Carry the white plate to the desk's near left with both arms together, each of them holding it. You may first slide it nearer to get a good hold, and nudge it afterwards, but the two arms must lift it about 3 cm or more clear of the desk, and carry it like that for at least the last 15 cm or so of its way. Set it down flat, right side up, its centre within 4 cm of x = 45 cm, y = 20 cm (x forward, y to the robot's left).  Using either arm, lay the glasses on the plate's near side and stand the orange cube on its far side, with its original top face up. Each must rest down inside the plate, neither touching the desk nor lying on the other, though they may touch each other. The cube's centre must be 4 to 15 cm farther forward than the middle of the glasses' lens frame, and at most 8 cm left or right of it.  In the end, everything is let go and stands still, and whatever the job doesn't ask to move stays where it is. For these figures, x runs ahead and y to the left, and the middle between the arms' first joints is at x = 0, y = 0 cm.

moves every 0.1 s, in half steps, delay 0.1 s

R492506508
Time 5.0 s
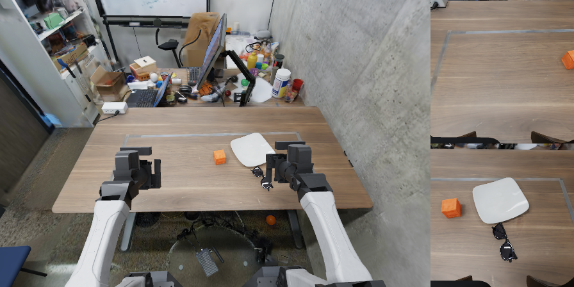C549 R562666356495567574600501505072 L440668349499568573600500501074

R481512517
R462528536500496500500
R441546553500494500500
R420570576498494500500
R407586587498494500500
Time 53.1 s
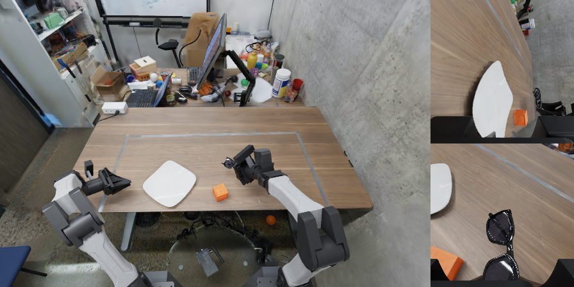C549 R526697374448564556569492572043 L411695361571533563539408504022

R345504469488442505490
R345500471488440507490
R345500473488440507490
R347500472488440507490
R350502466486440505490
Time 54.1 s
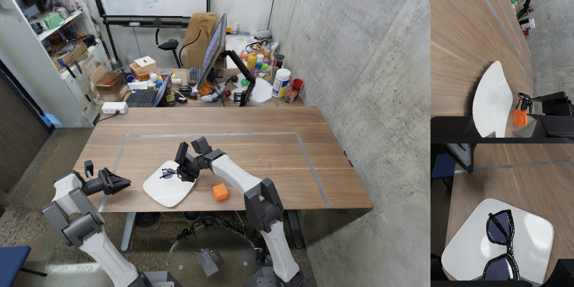C549 R462702370422563503506504600043 L411695361571533563539408504022

R474566470488476499490
R489560477492482500490
R497544484494488502490
R499536490498490504490
R497532490498490504490
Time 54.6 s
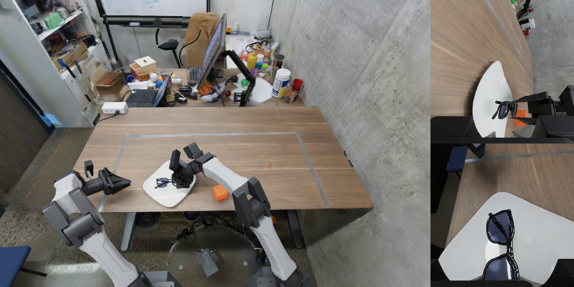C549 R459711368423564496501507600043 L411695361571533563539408504022

R499534490498492504490
R499534490498492504490
R499530490498492504490
R499524490498492504490
R499520490498492504490
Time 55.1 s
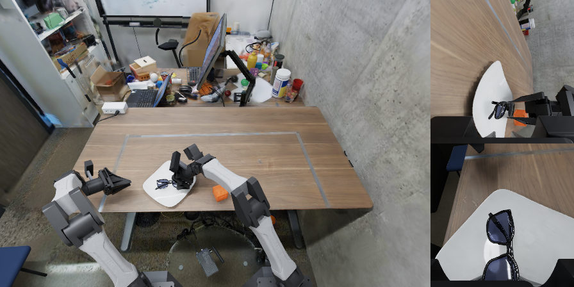C549 R459713368423564496501507600043 L411695361571533563539408504022

R499520490498492504490
R501520490498492504490
R501520490498492504490
R501520488496492504490
R501520488496492504490
R501520488496494502490
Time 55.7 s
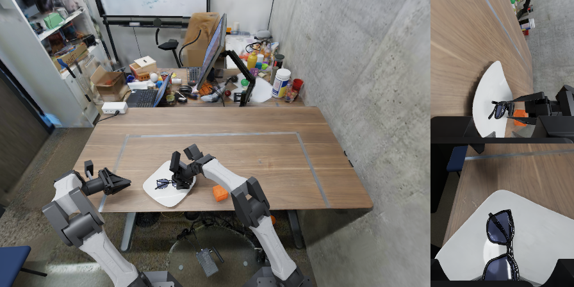C549 R459713368423564496500507600043 L411695361571533563539408504022

R501522490498494502490
R501520490498494502490
R503522490498494502490
R503520490496494502490
R503520490496494502490
R503520490496494502490
R503520490496494502490
R503520490496494502490
R503518490498494502490
R501520490496494502490
R503518490498494502490
R500514492498494502490
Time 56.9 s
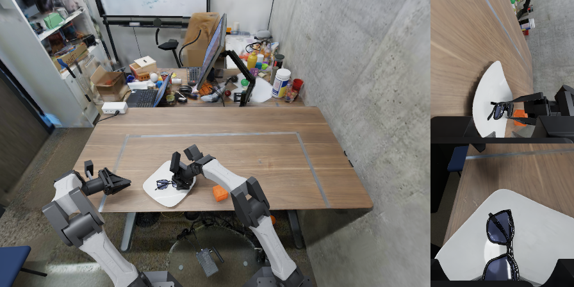C549 R459714368423564495500508600043 L411695361571533563539408504022

R500512492498494502490
R500510494498494502490
R500510494
R500508494
R500506494
R500504494
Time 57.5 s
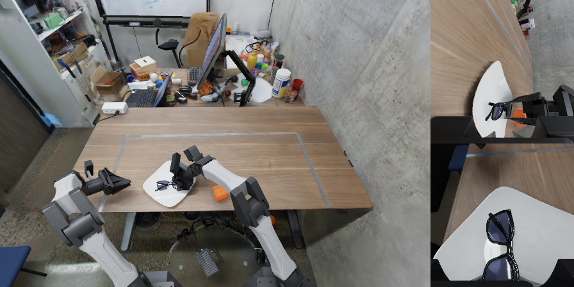C549 R459715367423563494499508600043 L411695361571533563539408504022

R500504496
R502504496
R502504496
R502502500500500500518
R500500502500502498518
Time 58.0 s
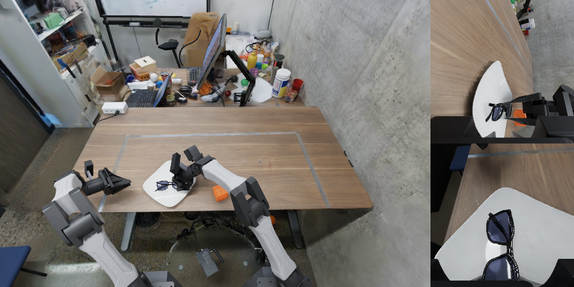C549 R459715367423563494498508600044 L411695361571533563539408504022

R500500502500502498516
hold
R502494502
R504486502
R508470502
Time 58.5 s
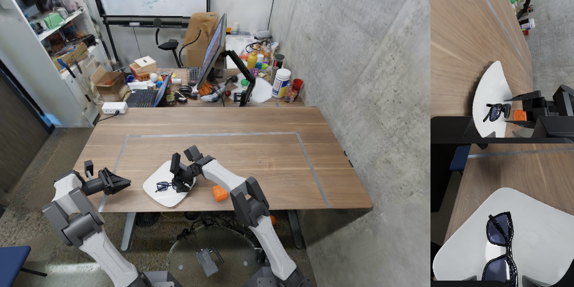C549 R459715367423563494498508600060 L411695361571533563539408504022

R514454503
R522428501500504500500
R530408500500506500500
R546392493502516500500
R558370493506526502500
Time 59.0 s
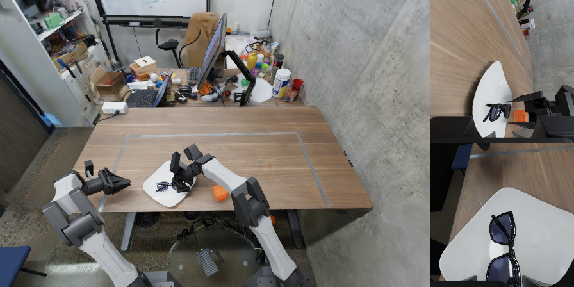C549 R462710365424565493500511599060 L411695361571533563539408504022

R581372488510544503514
R593392491512558503514
R603430492512570501508
R604454498514578503500
R608466500514584503500
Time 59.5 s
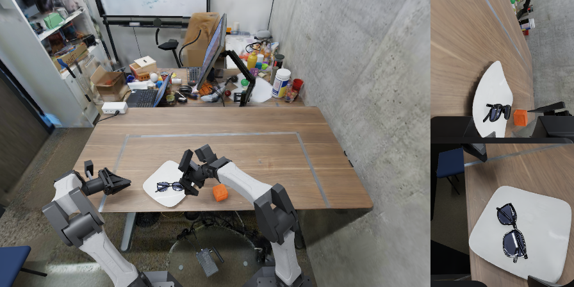C549 R477698356427567514527509596074 L411695361571533563539408504022

R610464504516588505500
R610456508520588505500
R610452506522588507500
R610464502520586505500
R608480496518584505500
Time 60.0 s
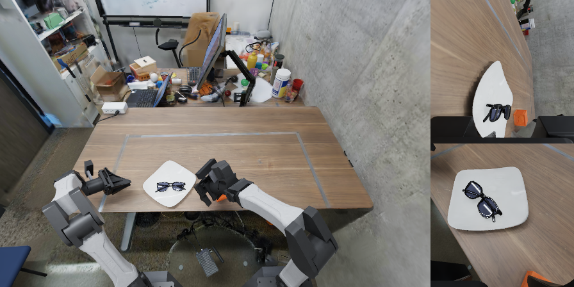C549 R498697351445568549568503573074 L411695361571533563539408504022

R594498495514574505500
R582510495512564505500
R556512499512548505500
R540510502512536505500
R522496505512524507500
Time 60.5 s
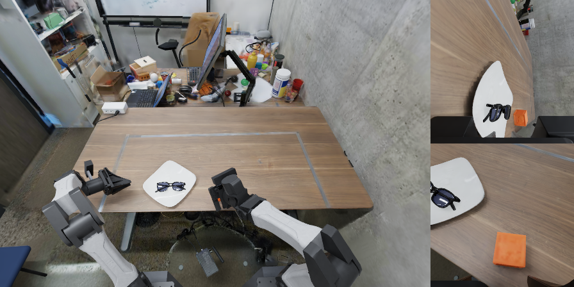C549 R513703348467567566589499546074 L411695361571533563539408504022

R514484507512516509500
R508478506512510509500
R506478504510506507500
R508480502508506506500
R508482500508506504500
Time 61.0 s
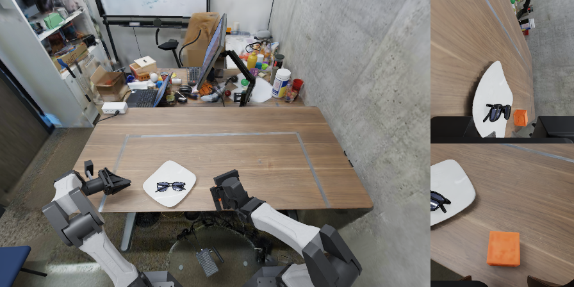C549 R513703349468566568590499543074 L411695361571533563539408504022

R508482500508506504500
R508482500508506504500
R506482500506504504500
R506482498506504506500
R506484498506504504500
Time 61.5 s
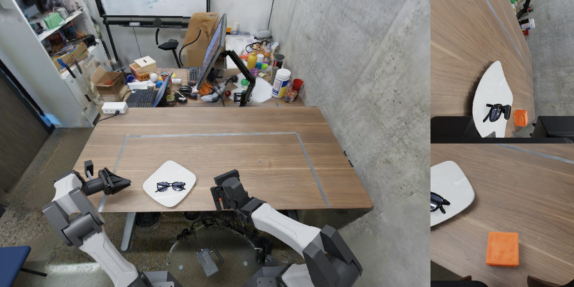C549 R513702349468565569591499542074 L411695361571533563539408504022

R506490498504504504500
R506492498
R506494498
R506494498
R506494498
R506492498
R506492498
R504494500
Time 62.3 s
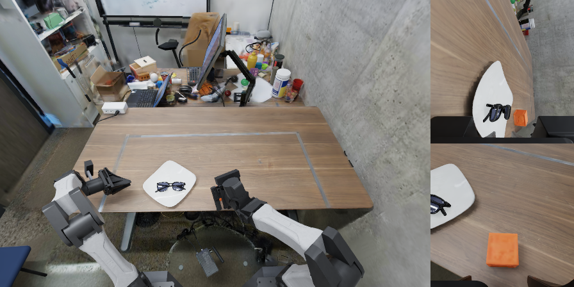C549 R513702349468564570591500542074 L411695361571533563539408504022

R504494500
R504494500
R506496500
R506496500
R504496500
R504496500
R504500504
R502504508
R497516520502506500500
R494530528502506500500
R492546538500506498500
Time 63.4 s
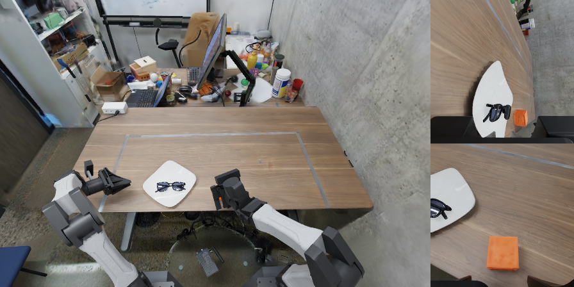C549 R512702350468563571591500541074 L411695361571533563539408504022

R490548541500506500500
R485540545
R485532551504504502500
R485520555506504504500
R485512557508504504500
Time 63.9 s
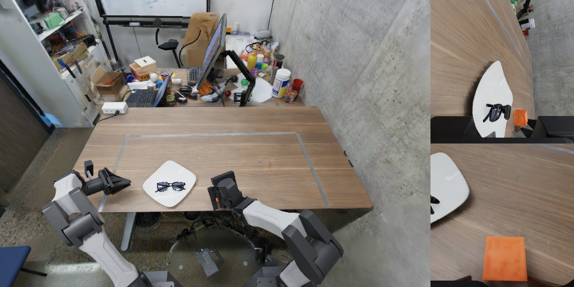C549 R510715355471566569592499540074 L411695361571533563539408504022

R485500549508502506500
R488494541508502506500
R490490534506502504500
R492490528506502502500
R495492524
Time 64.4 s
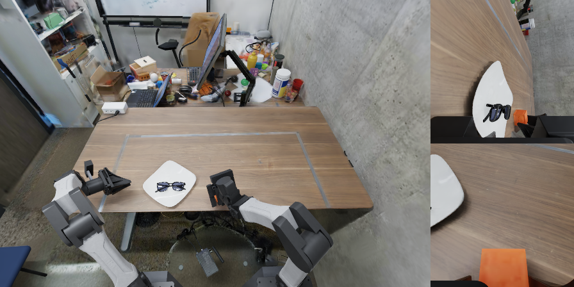C549 R509715359470564571592499539074 L411695361571533563539408504022

R497494520
R497494520
R499496518
R499496518
R499496518
R499496518
R499496518
R499496518
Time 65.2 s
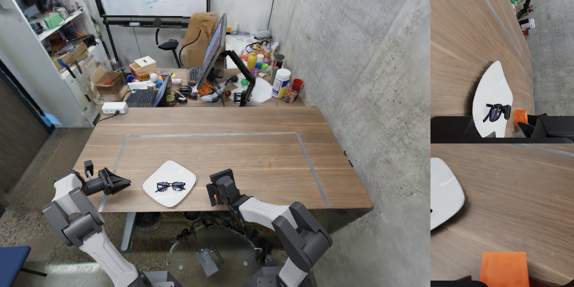C549 R508715359470564571592499539074 L411695361571533563540408504022

R499496516
R501496512
R502496508
R502498504
hold
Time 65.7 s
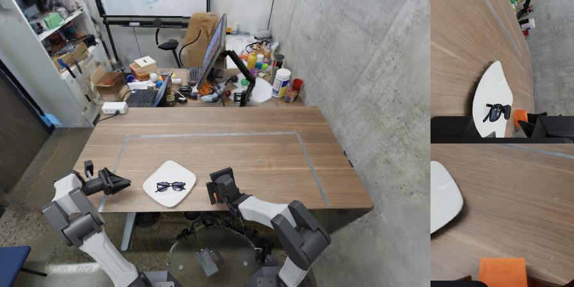C549 R508715361470563572592500538074 L411695361571533563540408504022

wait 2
R500500502500500500460
R500498500500500500460
R500500498500500500474
R500500498500500500485
R500500498500500500485
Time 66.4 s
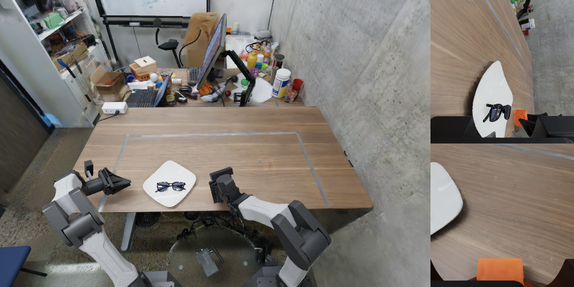C549 R508714361470563572592500538049 L411695361571533563540408504022

R500500498500500500485
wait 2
R500494498
R500488498
R490470503
R480452507
R457428516502496500490
R445416519
R419420520500492498490
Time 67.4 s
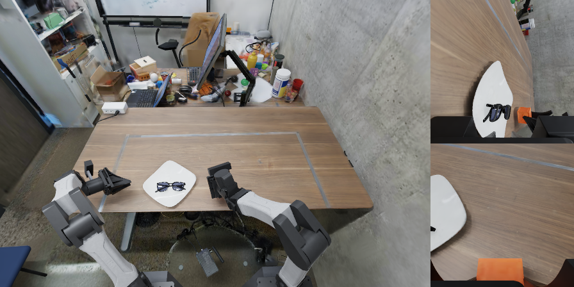C549 R501701367468558575592500539049 L411695361571533563540408504022

R405436519496492494490
R395470520492492492490
R395498518489492487490
R393520520489492487490
R391530524489492487490
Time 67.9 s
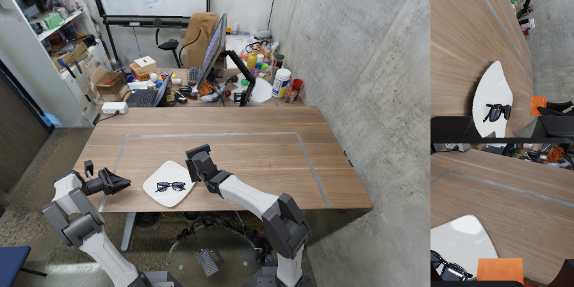C549 R476691378462555574589499546049 L411695361571533563540408504022

R388540526493492490490
R390546526493492490490
R401556521495492490490
R409564517495492490490
R431572508495494490490
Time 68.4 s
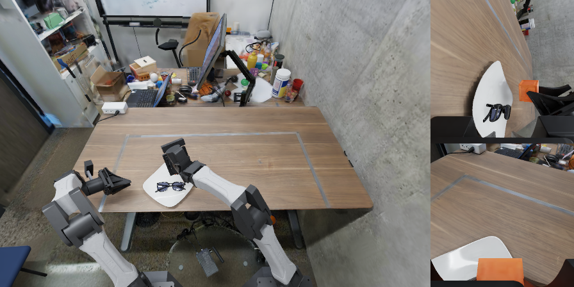C549 R454696386458554573586499551049 L411695361571533563540408504022

R448576503493496490490
R474572493493496488490
R487564489495498490490
R497552484494498492490
R497544486496498494490
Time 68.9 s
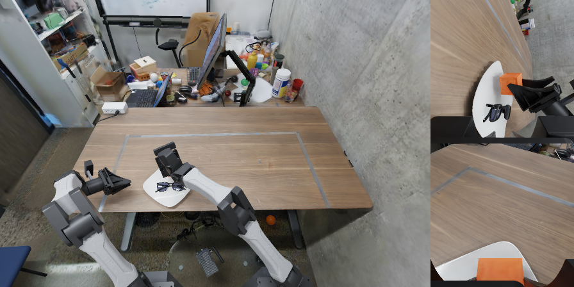C549 R448706389458556571586498552049 L411695361571533563540408504022

R497544486498498494490
R497548486498498494490
R497550484496498492490
R497544484496498494490
R495538486498498494490
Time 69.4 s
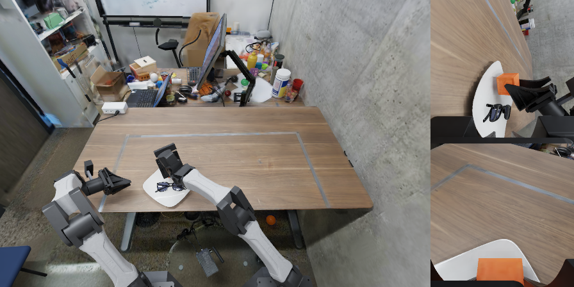C549 R448709389459557571586498552049 L411695361571533563540408504022

R495534486498498494490
R495534486498498494490
R497536484496498494490
R497536484496498494490
R495536484496498494490
R495536484496498494490
R495536484496498494490
R495534484496498494490
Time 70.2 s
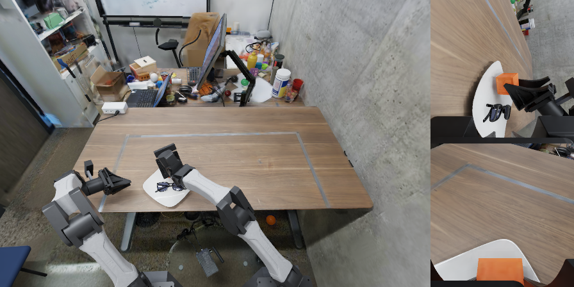C549 R448709389459556572586498551049 L411695361571533563540408504022

R495532484496498494490
R497528486498498494490
R499524488
R501520490
R501520490
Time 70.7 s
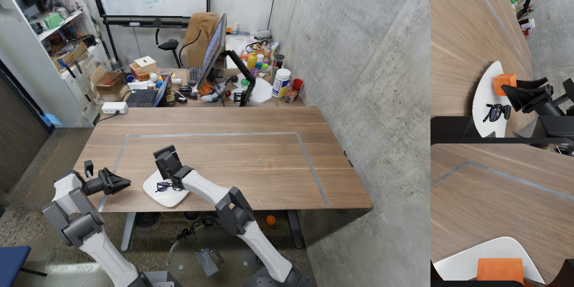C549 R447710388459557571586497552049 L411695361571533563540408504022

R501520490
R501520490
R501520490
R501518490
R498510492
R498510494
R500508496
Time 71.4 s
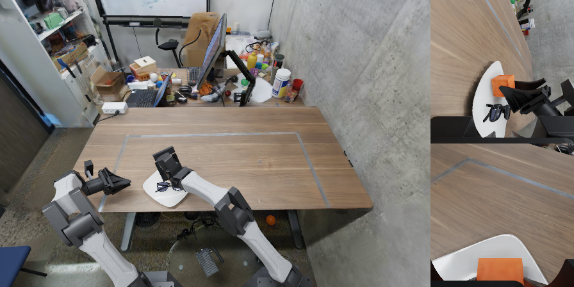C549 R447712387459557571585496552049 L411695361571533563540408504022

R502508496
R502508496
R502508496
R502508496
R500504498498500500525
R500498500500500500525
R500498500500500500521
hold
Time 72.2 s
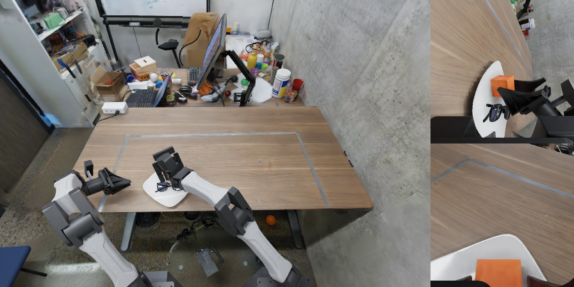C549 R447712387459557571585496552075 L411695361571533563540408504022

R500494498
R502488496
R504474492
R507458488
R511434481
R515408475
R524380465
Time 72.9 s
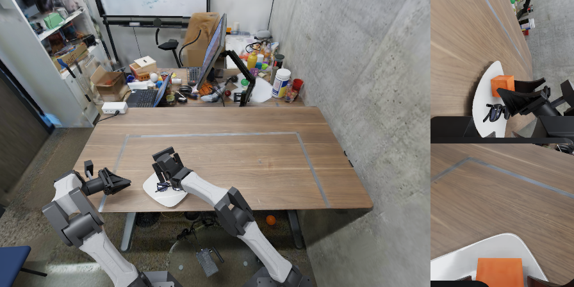C549 R447711386460559571585495552074 L411695361571533563540408504022

R526352463
R540346460
R554356457
R581390452
R599416451
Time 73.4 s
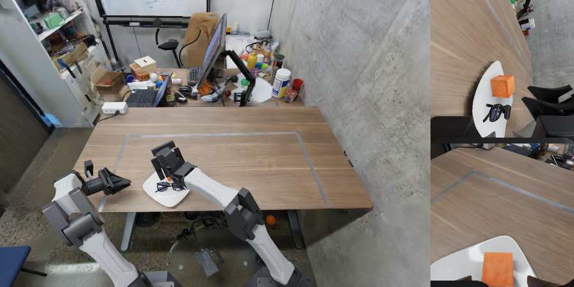C549 R455691378460558571585495553074 L411695361571533563540408504022

R617442456
R622448467
R629444479505500510500
R627436483509500515500
R617430482511498517500
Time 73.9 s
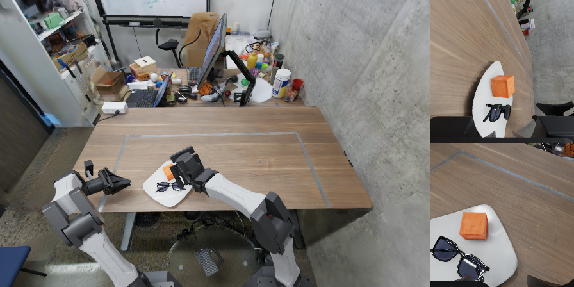C549 R482692368465563570586492550074 L411695361571533563540408504022

R609432478511494517500
R591438479509492515500
R581448480509492513500
R555456485507492512500
R539464484505492510500
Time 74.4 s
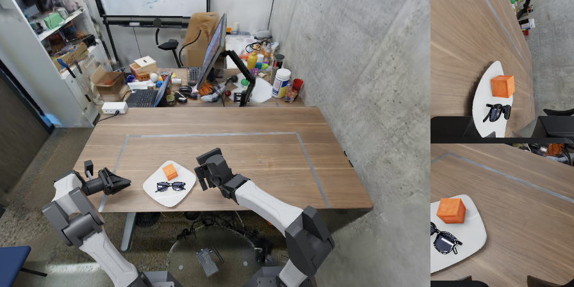C549 R500688365464560571587493550074 L411695361571533563540408504022

R519466491506494508500
R506466494506494508500
R502466498506494508500
R502466498506496508500
R502466496504496508500
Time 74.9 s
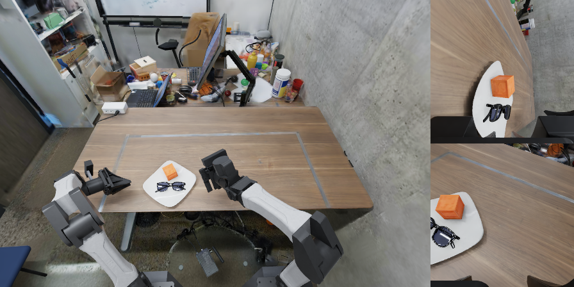C549 R502687364462560571586493551074 L411695361571533563540408504022

R504468496504498508500
R504468496504498508500
R504468496504498508500
R504468496504498508500
R504468496504498508500
R504470498504498508500
R504482498
R502496498
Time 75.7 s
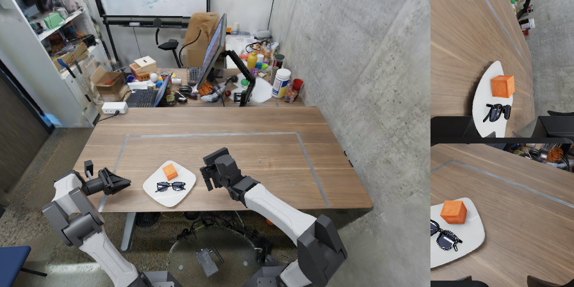C549 R502683364460556572585495552074 L411695361571533563540408504022

R500506498
R500506498
R500506498
R502504500
R502504500
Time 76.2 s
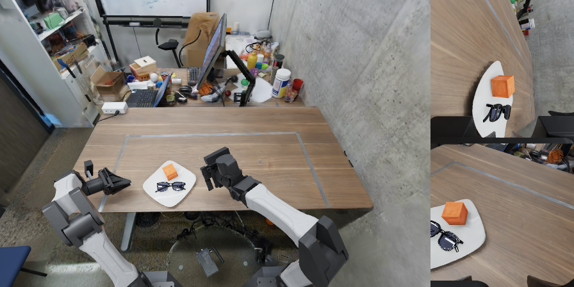C549 R502683363459556572585496552074 L411695361571533563540408504022

R502504500
R502504500
R502504500
R502504500
R500504500
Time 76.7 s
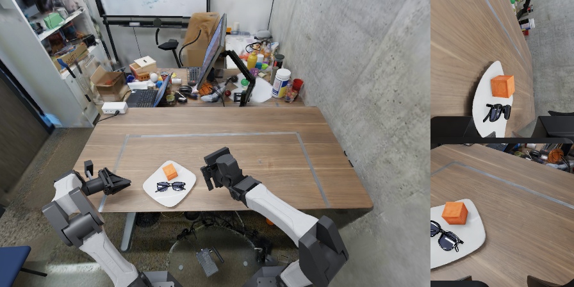C549 R503683364459556572585496552074 L411695361571533563540408504022

hold
hold
hold
hold
hold
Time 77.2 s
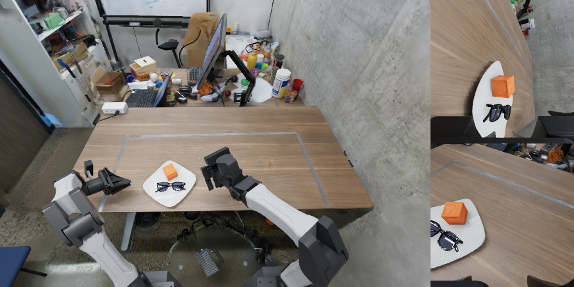C549 R503683364459556572585496552074 L411695361571533563540408504022

done
